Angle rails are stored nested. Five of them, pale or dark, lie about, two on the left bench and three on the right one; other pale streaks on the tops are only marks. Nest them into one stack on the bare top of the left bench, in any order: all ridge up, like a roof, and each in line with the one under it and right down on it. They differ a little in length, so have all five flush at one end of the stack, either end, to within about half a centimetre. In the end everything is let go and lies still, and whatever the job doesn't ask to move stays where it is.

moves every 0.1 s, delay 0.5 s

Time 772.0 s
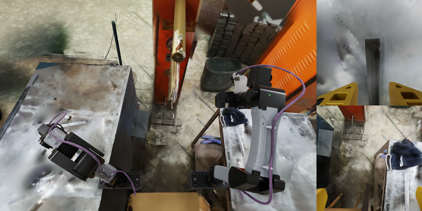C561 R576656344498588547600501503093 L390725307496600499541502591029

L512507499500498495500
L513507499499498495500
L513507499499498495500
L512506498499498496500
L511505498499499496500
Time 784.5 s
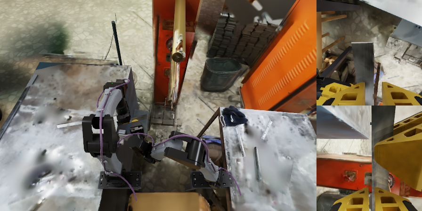C561 R466709346474518595497402518001 L455708344505598483472518594035

R510494486472485549500 L463486489511545461500
R508488481460485562500 L489497475523557458505
R502489476452484568500 L508499471535563457505
R498493471443485568500 L525499467548563461500
R497498467436484565500 L533492468561561464500
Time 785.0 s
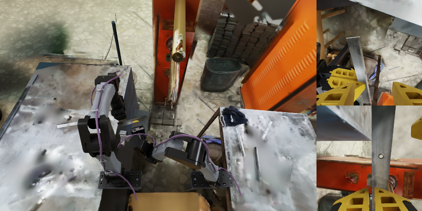C561 R469713345468522592502403524001 L446696348517598488483515597036

R495497463430485560500 L536492476569555470500
R494494459426485556500 L535499486572550474500
R493493458423485549500 L536510495565543478505
R494494457422485543500 L535516502557537481505
R494495457421484535500 L525513508544526487500
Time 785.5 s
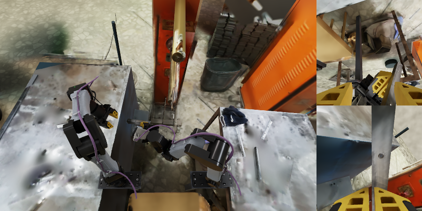C561 R476711340437533570553452570001 L446698333558581490543480588041

R495495456420482530500 L518509510533518491500
R494498459423481523500 L508505512522510494500
R494503463426480516500 L504503510514505496500
R493502470440482510500 L501502509510502497500
R493496478455484507500 L501502507507501497500
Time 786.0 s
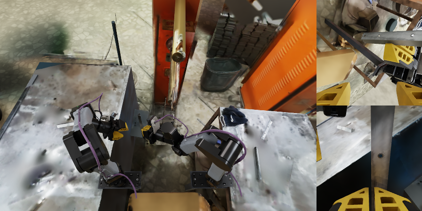C561 R476711330411533531545552573001 L460702324579561501558424530045

R494492485472489505500 L501502506506500497500
R496494490484492503500 L501502506505500498500
R498497493490495502500 L500502505504500498500
R498499495493496501500 L500501504
R498500497495497501500 L500501503
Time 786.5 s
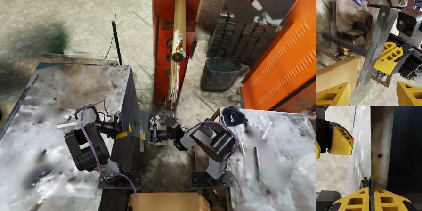C561 R475712320403525493524596515001 L462703325581558503557419514045

R499501498496497500500
R499501498497498500500
hold
hold
hold
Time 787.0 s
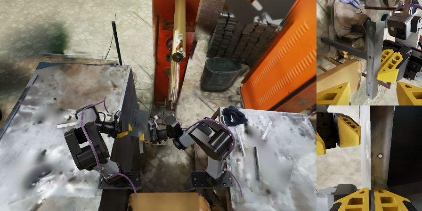C561 R475710318403521486520598504001 L462703327583556506555417510045

hold
hold
L509510514503494500500
L519520529507488500500
L531524519506490500500
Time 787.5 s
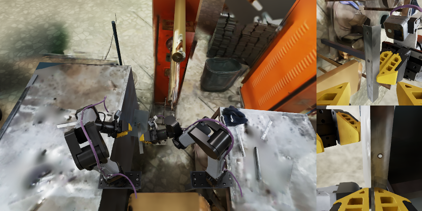C561 R475710318404520483520598502001 L462703327583556506555417509045

L535518509506494499500
L527507504506496499500
L519503504505498499500
L509498507504497500500
L503496508504497500500
L501494508504498500500
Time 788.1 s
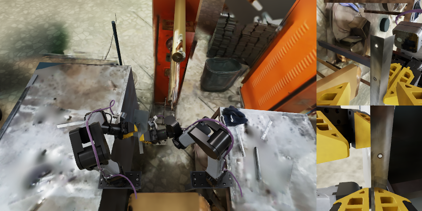C561 R475710318404520483520598502001 L471712327583555509554417512045

L500494507504498500500
L500494506504499500500
L500494505504499501500
L500494504504499501500
L501495503503499500500
